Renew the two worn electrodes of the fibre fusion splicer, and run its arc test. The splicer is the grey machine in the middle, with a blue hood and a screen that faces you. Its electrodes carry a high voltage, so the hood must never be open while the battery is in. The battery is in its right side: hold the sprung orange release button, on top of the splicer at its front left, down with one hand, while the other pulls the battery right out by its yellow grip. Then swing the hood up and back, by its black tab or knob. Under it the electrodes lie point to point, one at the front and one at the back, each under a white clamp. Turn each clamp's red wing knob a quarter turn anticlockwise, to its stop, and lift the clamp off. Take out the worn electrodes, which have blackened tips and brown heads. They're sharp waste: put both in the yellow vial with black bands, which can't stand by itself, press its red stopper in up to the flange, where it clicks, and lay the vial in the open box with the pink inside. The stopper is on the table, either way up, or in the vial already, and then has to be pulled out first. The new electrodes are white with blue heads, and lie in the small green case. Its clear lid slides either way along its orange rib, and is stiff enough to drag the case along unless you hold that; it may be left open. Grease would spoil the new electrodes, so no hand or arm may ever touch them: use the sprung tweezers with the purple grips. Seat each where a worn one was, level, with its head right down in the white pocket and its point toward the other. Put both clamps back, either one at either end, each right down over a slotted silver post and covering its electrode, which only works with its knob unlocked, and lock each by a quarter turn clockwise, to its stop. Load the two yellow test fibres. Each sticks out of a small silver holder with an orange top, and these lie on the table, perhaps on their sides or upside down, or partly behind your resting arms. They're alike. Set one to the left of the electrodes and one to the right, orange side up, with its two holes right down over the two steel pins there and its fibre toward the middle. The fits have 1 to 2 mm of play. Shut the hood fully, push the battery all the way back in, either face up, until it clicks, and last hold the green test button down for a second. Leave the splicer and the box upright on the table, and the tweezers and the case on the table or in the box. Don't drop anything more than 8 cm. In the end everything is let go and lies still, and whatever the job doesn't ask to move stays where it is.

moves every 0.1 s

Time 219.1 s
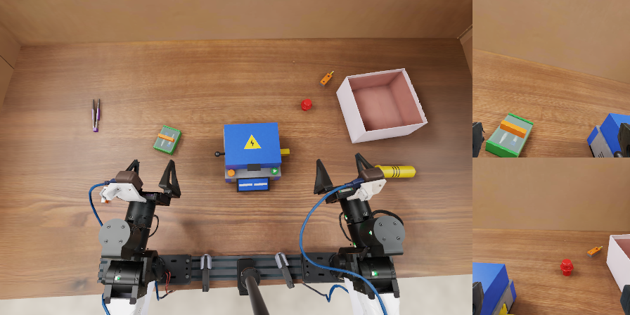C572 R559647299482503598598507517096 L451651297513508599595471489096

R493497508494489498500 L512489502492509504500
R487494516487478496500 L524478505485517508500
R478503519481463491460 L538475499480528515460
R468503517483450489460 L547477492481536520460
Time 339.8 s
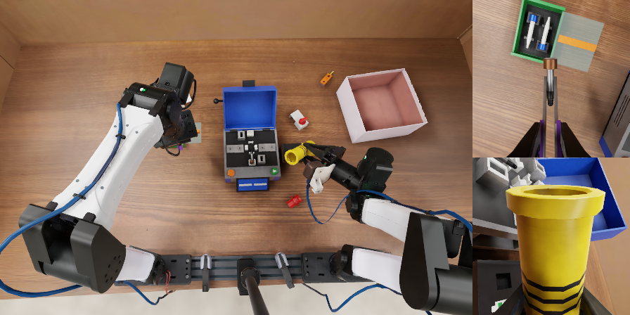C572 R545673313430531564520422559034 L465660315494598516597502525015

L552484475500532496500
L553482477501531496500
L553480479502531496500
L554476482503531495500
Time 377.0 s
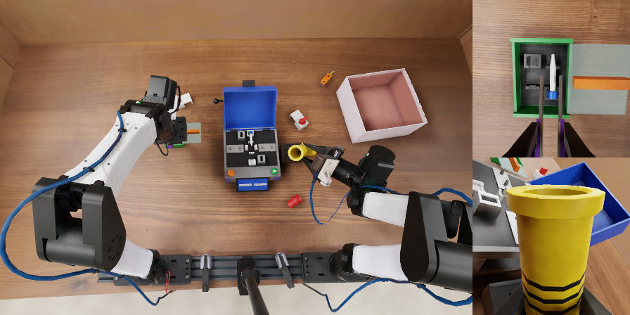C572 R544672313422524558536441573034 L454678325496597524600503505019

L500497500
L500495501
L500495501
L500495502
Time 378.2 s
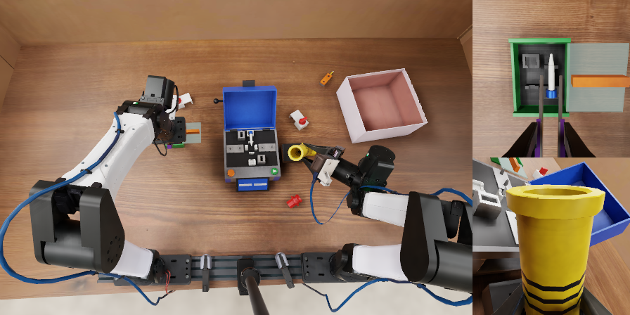C572 R544672313422524558536441573034 L454677325498597525600501503019

hold
L500508501
L500517501
L500521498
L500522495497500501500
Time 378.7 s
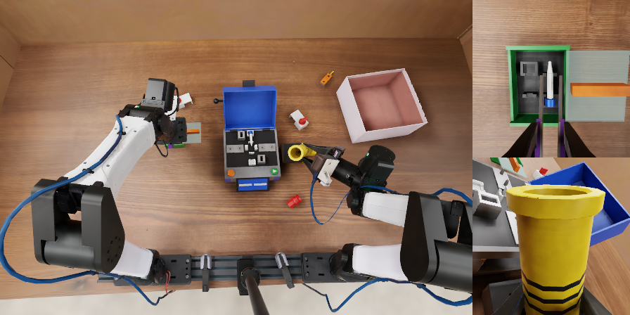C572 R544672313422524558536441573034 L455679326499596528600500503019

L500520495496500501500
L500519495496500501500
L500518495496500501500
L500517495495500501500
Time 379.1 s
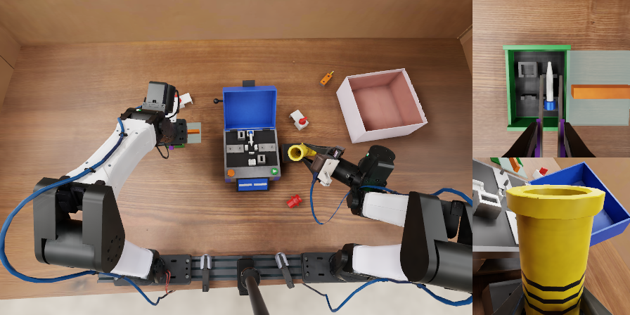C572 R544672313422524558536441573034 L455681326499596529600500503019

L500515495495500501500
L500514496495500501500
L500513496496500501500
L500513496496500501500
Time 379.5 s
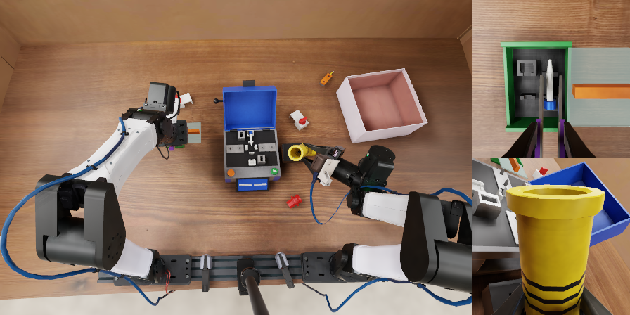C572 R544672313422524558536441573034 L455683325499596527600500503019

L500510497497500500500
L500506498
L500503499
hold
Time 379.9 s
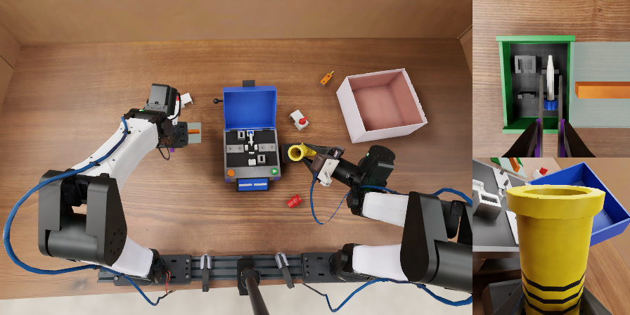C572 R544672313422524558536441573034 L454684325499597525600501503019

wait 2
L500500500500500500495
L500500500500500500495
L500500500500500500495
hold
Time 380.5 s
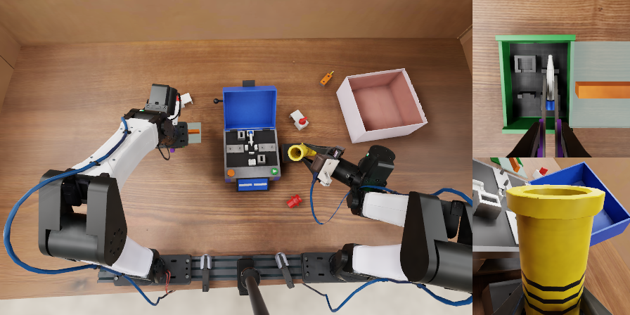C572 R544672313422524558536441573034 L454685325499597525600501503015

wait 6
L501489506503500500500
L502477512506500499500
L501473511506500499500
L501469511506500499500
L501459511506500499500
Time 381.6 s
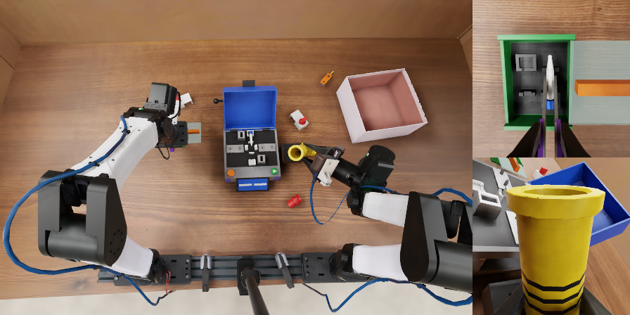C572 R544672313422524558536441573034 L454683324498597524600501503015

L501450511507500499500
L511440508508500499500
L521436504508500499500
L537447497507500499500
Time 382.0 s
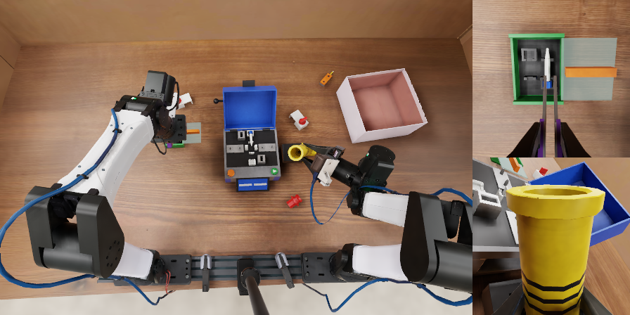C572 R544672313422524558536441573034 L457671323499597524600500502015

L550459492507500498500
L554470486505498498500
L552474484505496499500
L551473485506495499500
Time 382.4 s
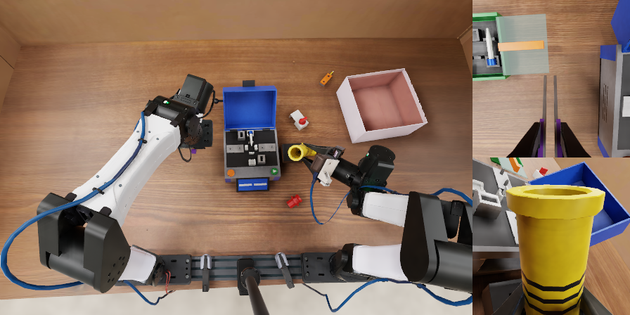C572 R544672313422524558536441573034 L475667316501598522600500498015

L551473486506494499500
L551474486506494498500
L552477486505494498500
L552483484503494499500
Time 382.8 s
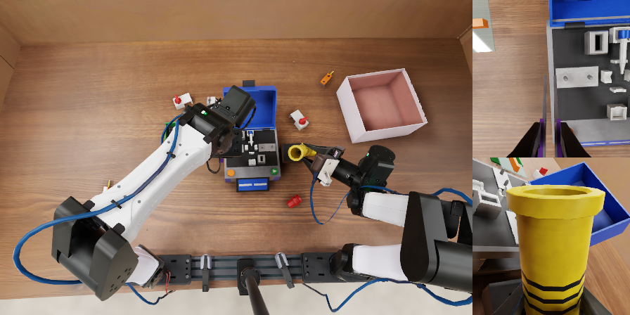C572 R544672313422524558536441573034 L493662309502597523600498497015

L552486484502494500500
L546493486503494499500
L542499489504494499500
L527508494504495499500
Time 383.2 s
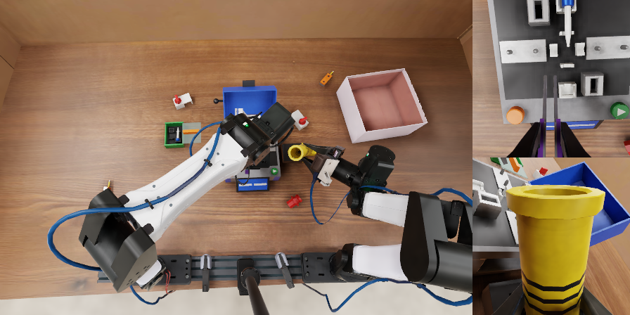C572 R544672313422524558536441573034 L508664302501598521600499498015

L519514500504495499500
L508508502504496500500
L500506498502497502500
L500501498502498502500
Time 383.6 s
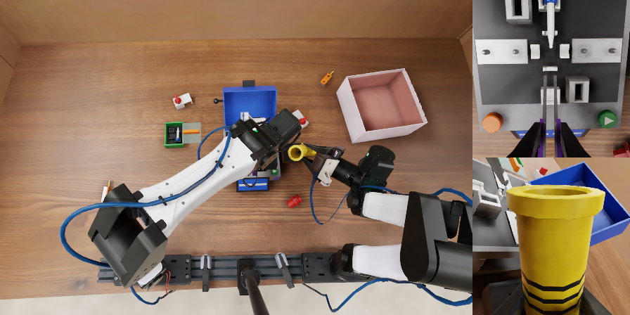C572 R544672313422524558536441573034 L511668302503597523600497501015

hold
L501498499
L501498499
hold
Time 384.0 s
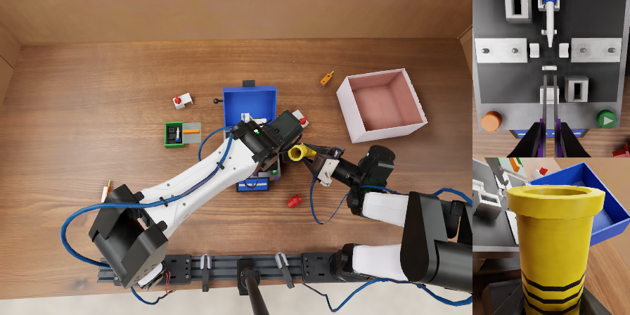C572 R544672313422524558536441573034 L511668302502597524600498502015

hold
hold
hold
hold
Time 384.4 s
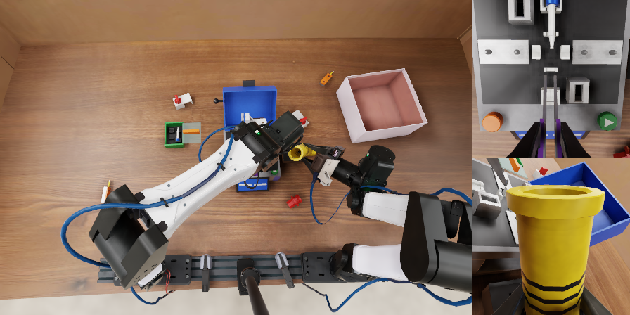C572 R544672313422524558536441573034 L511667302501597525600498503015

hold
L484487506
L469476512
L451480520501501500504
L440485528502501498500
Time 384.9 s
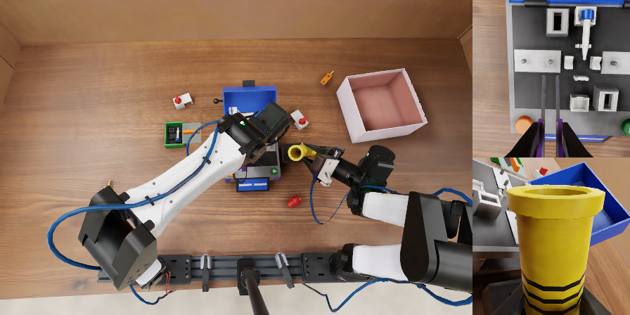C572 R544672313422524558536441573034 L500665306498597524600501505018

L434497526502503498500
L435505524500504499500
L436507522499506499500
L438506523500507498500
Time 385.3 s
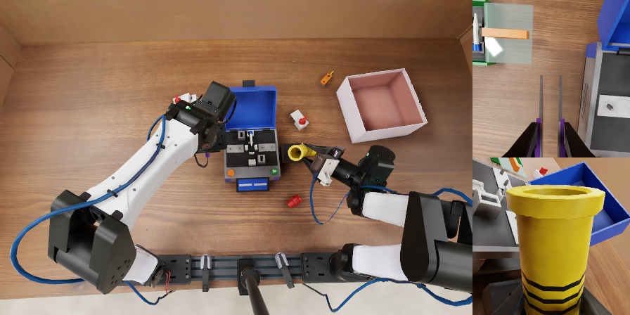C572 R544672313422524558536441573034 L477668316496597524600502509019

L439506522501507498500
L441506521501507498500
L453509517501507498500
L464513514501508498500
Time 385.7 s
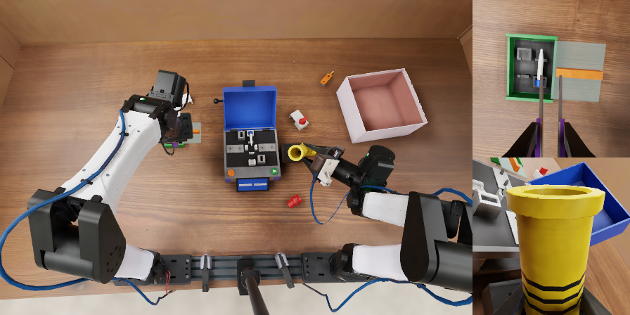C572 R544672313422524558536441573034 L458671324495596526600502510019

L482520505499508498500
L494524500498506498500
L500518497498505498500
L501510498498503497500
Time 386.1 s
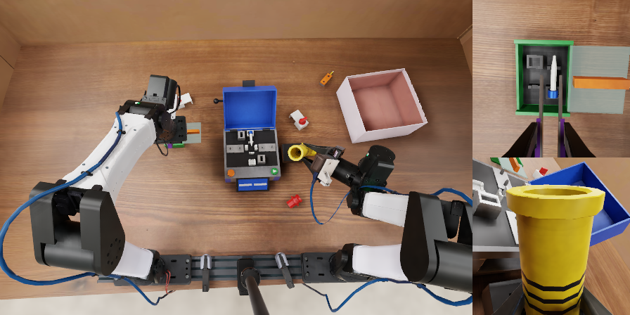C572 R544672313422524558536441573034 L454676325495596526600503506019

L501504500499503497500
L501503500499502497500
L500502501500502497500
L500502501500502497500
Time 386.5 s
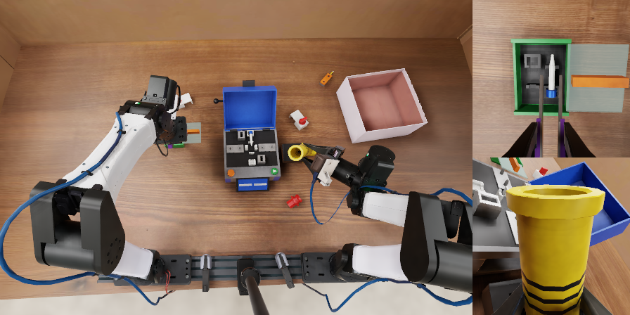C572 R544672313422524558536441573034 L455676325497597526600502504019

L499502500
L500503499
L500502499
hold
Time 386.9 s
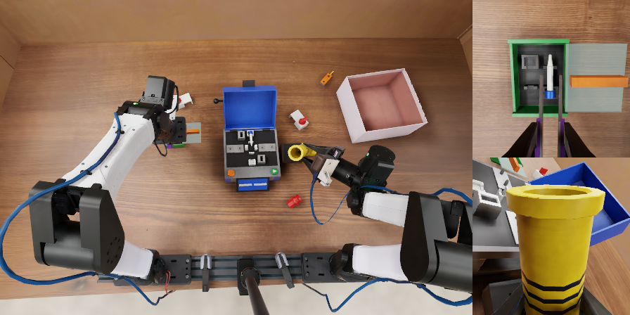C572 R544672313422524558536441573034 L455677325499597525600501503019

hold
hold
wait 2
L499504500496499500500
L499509500492499500500
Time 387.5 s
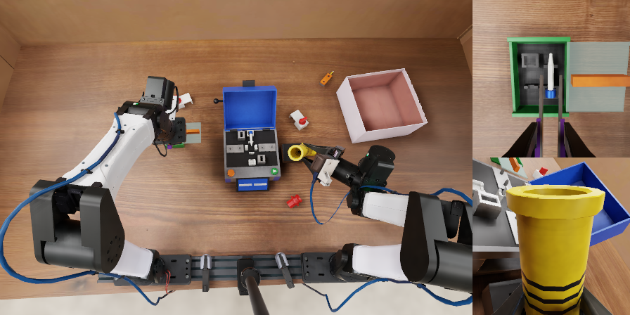C572 R544672313422524558536441573034 L454679324498597522600501503019

L500509501494500500500
L501501508
L502493510
L502492510
L502492509
L501492509
L501492509
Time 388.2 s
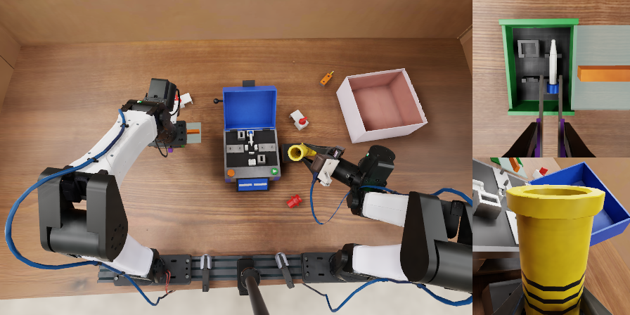C572 R544672313422524558536441573034 L454682323498599517600501503019

L501492509
L501494507
L501497503
hold
